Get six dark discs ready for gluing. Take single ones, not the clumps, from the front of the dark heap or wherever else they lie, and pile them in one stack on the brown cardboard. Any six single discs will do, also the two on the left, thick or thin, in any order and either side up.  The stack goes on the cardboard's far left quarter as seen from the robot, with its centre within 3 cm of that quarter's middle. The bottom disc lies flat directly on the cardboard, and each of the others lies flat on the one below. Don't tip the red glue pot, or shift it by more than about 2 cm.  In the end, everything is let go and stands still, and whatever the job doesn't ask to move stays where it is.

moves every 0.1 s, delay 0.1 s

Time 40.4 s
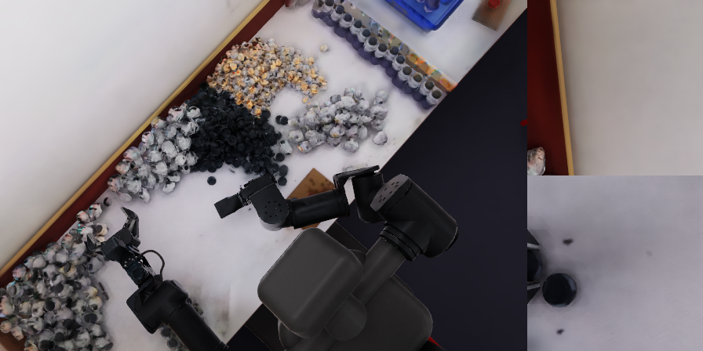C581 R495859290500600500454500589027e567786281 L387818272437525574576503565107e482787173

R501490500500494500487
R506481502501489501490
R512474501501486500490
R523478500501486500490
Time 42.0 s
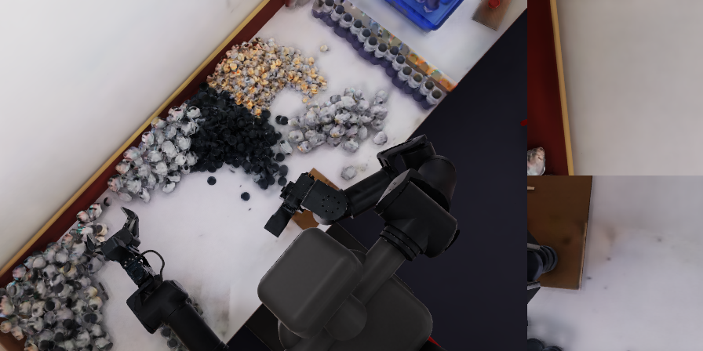C581 R522847285500600500418500557027e598775298 L387818272437525574576503565107e482787173

R503502501
R501505501
R501507502
R501507501
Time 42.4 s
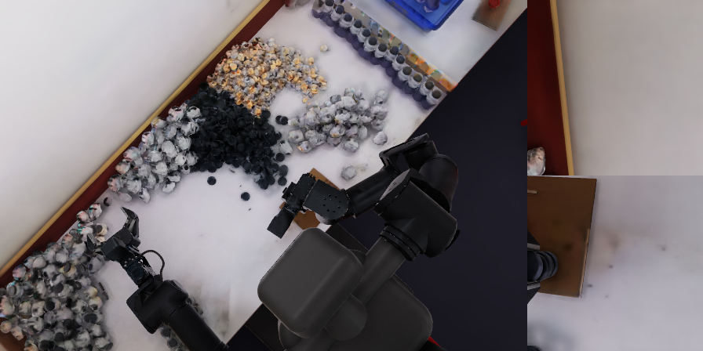C581 R524849285500600500417501556027e599774298 L387818272437525574576503565107e482787173

R500504500
hold
hold
hold
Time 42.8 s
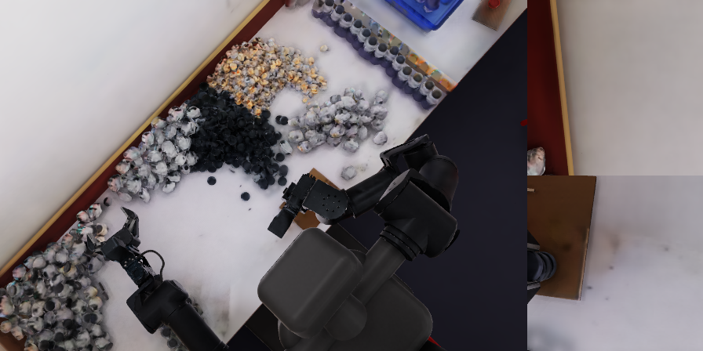C581 R524851285501600500417501556027e599774297 L387818272437525574576503565107e482787173

R499499500500500501516
R499499500500500501516
R499494500500497500513
R498489501500495500500
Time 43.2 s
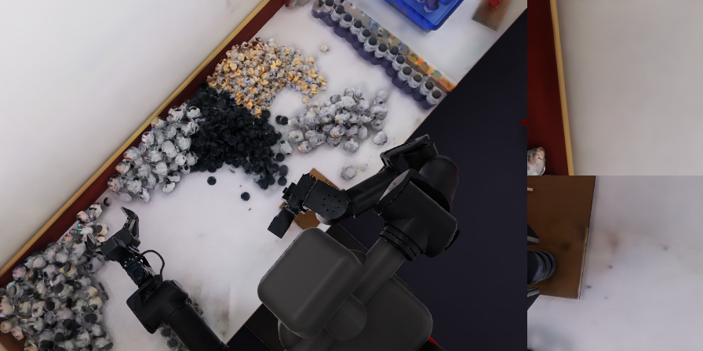C581 R524850285500600499417501555040e598774298 L387818272437525574576503565107e482787173

R486488504501491500500
R476489505501488500500
R466495507501489501500
R462502507500490501500
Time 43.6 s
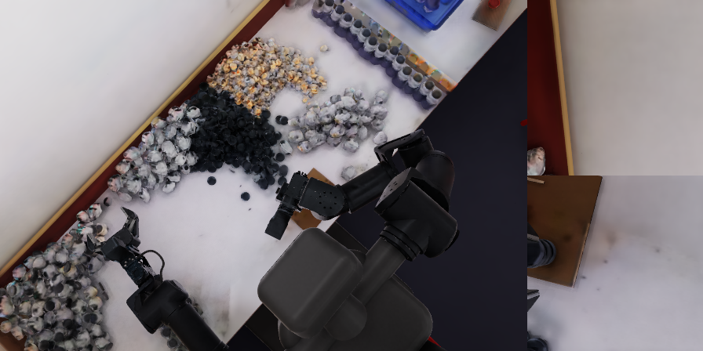C581 R518846286501600500410501544042e594774301 L387818272437525574576503565107e482787173

R466503506500492501500
R466504507501492501500
R465507505501491500500
R467507506501492501500
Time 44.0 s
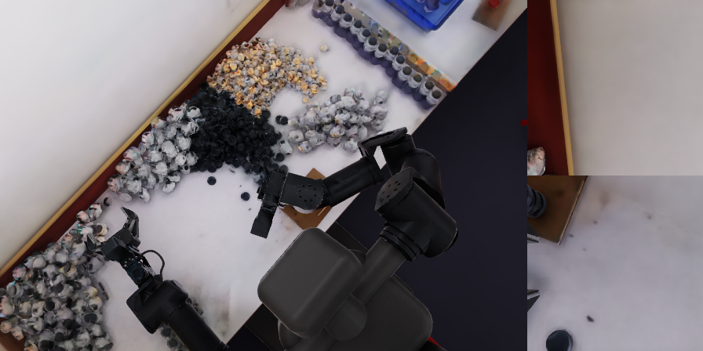C581 R505849288501600500405501531042e584776302 L387818272437525574576503565107e482787173

R470507505500493501500
R474507505500494500500
R477506504501494501500
R481505503501495501500
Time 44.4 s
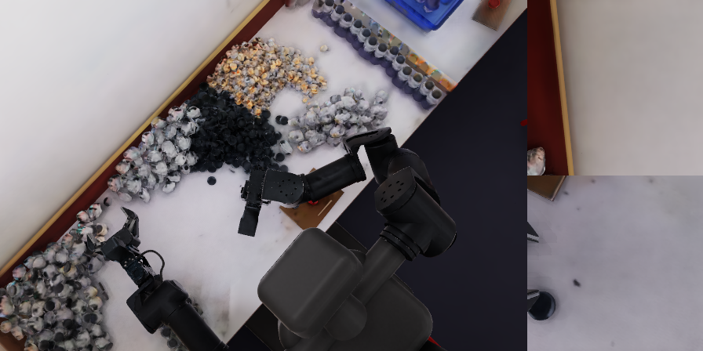C581 R494852289501600500402501522042e574777303 L387818272437525574576503565107e482787173

R486504502500497500500
R490502502
R492502502500497501500
R493504501500495500500
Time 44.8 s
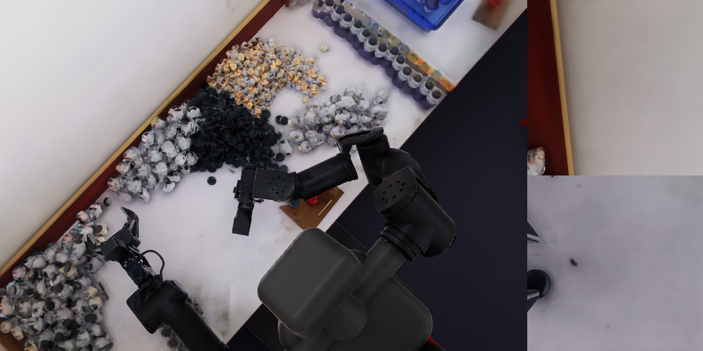C581 R489854290500600500402500517042e569777303 L387818272437525574576503565107e482787173

R493504501500496500500
R492503501500496501500
R493504501500496500500
R494503501501497500500
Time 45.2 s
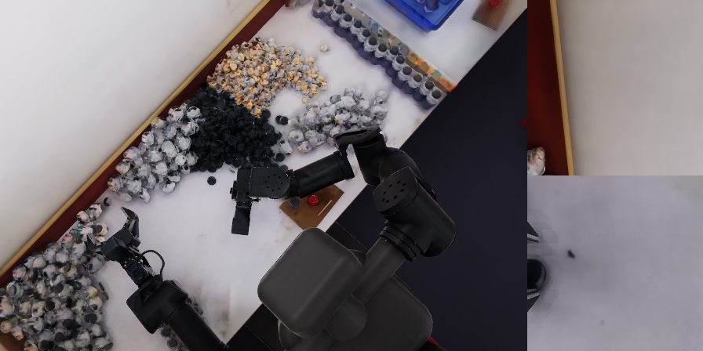C581 R486855290500600499401500511042e567777303 L387818272437525574576503565107e482787173

R495501500
R498500500
hold
hold
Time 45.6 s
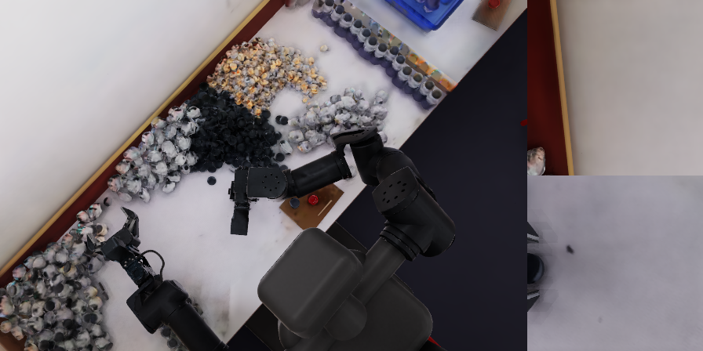C581 R485856290500600500400500510042e566777303 L387818272437525574576503565107e482787173

R499503501
R499506501
R499507501
R499507500
R499506500
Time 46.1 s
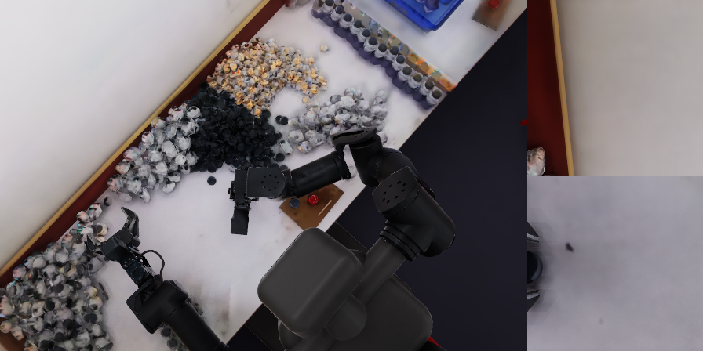C581 R485858291500600500400500509042e565777303 L387818272437525574576503565107e482787173

R499503500
hold
hold
hold
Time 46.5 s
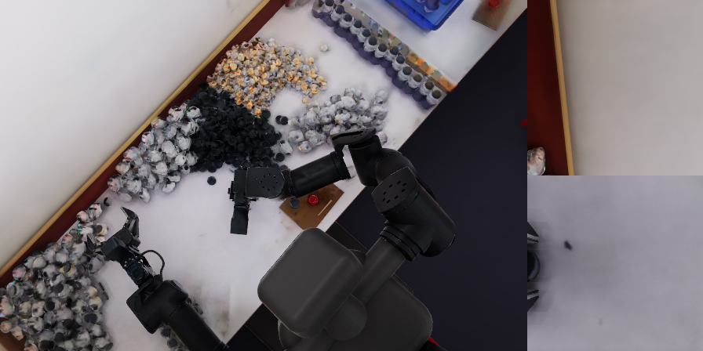C581 R485859291500600500400500509042e565777302 L387818272437525574576503565107e482787173

R500500499500500500471
R500500499500500500471
R502501499499500499479
R502500500499500499486
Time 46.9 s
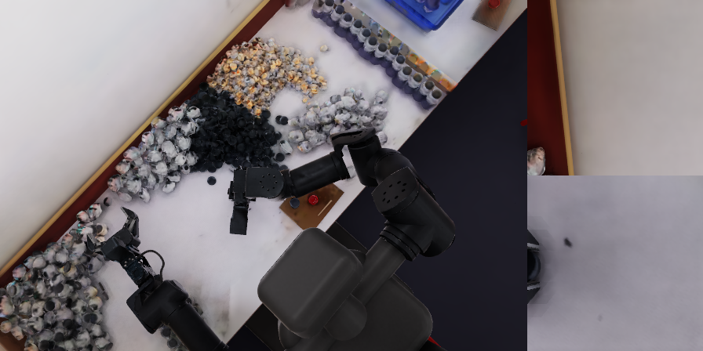C581 R484859291500600500400499509027e565777302 L387818272437525574576503565107e482787173

R503495500500500500486
R503491500500500500486
R511485500
R519481499
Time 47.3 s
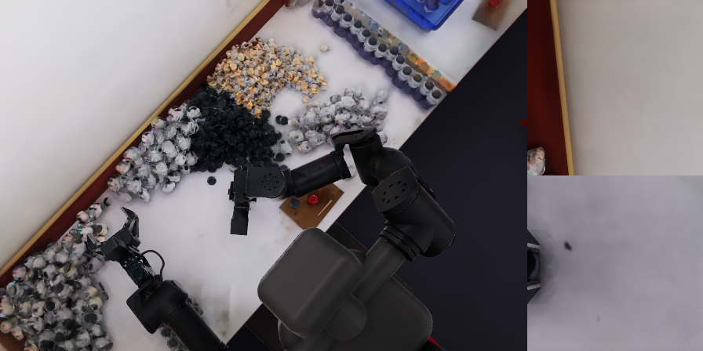C581 R485856290500600500400500509027e566776303 L387818272437525574576503565107e482787173

R529483498
R534486496
R532490497
R532492496
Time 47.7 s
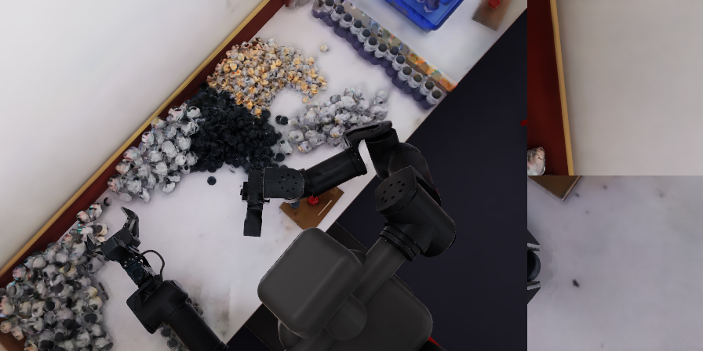C581 R495850289499600500400499509027e576775306 L387818272437525574576503565107e482787173

R535492496
R533493497
R533494497
R533495497
